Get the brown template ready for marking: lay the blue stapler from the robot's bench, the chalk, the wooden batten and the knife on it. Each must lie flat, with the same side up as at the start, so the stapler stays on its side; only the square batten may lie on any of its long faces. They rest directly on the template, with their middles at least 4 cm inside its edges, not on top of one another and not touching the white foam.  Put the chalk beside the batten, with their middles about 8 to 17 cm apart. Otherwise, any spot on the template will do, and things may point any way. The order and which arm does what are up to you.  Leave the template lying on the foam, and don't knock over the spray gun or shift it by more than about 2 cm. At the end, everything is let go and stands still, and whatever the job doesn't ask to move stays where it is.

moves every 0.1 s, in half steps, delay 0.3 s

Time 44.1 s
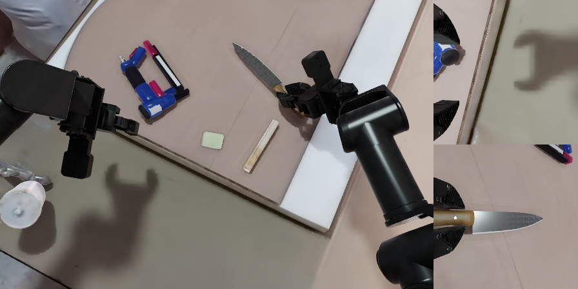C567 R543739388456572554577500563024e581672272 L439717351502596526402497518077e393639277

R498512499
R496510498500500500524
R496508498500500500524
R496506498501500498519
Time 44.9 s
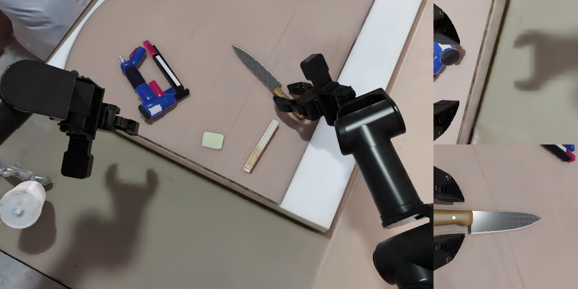C567 R543741388456571554577500563045e580672272 L439717351502596526402497518077e393639277

hold
hold
hold
hold
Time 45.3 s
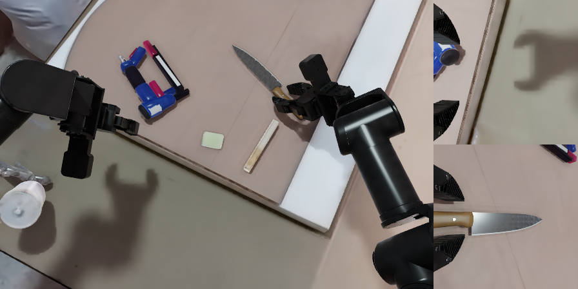C567 R543741387456572554577500563047e580672272 L439717351502596526402497518077e393639277

hold
R506474492
R513448484
R518426477
R518420466
R513424453
R510432444
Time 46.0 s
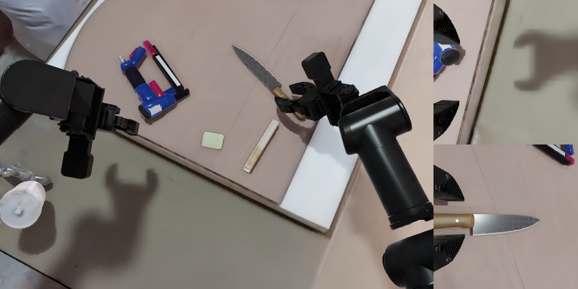C567 R544736385457573553577500563047e585672270 L439717351502596526402497518077e393639277

R505444441
R503450445
R501472470
R503490493e504510491
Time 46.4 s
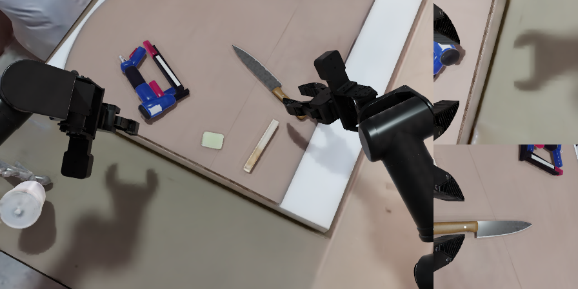C567 R547722375457572554577500563047e596671264 L439717351502596526402497518077e393639277

Re497510497
hold
hold
hold
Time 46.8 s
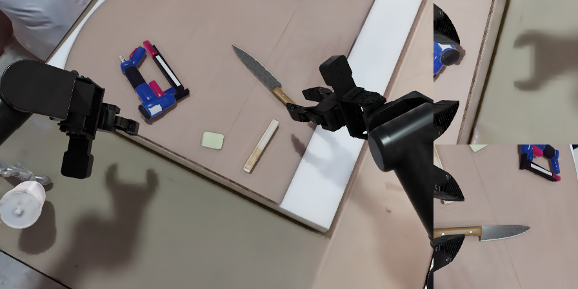C567 R547717369457572554577499563047e601671260 L439717351502596526402497518077e393639277

hold
hold
hold
hold
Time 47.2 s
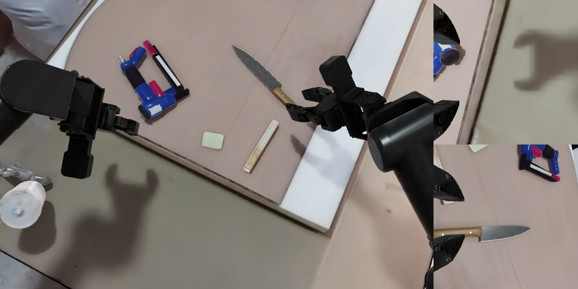C567 R547717369456572554577499563047e600672260 L439717351502596526402497518077e393639277

hold
hold
hold
hold
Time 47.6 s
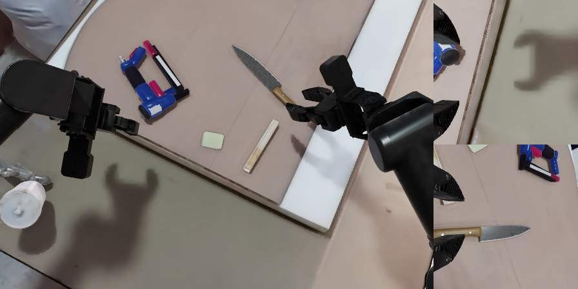C567 R547717369456572554577500563047e600672260 L439717351502596526402497518077e393639277

hold
hold
hold
hold
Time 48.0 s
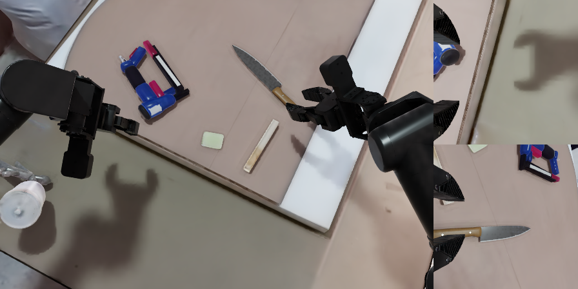C567 R547717369456572554577500563047e600672260 L439717351502596526402497518077e393639277

done
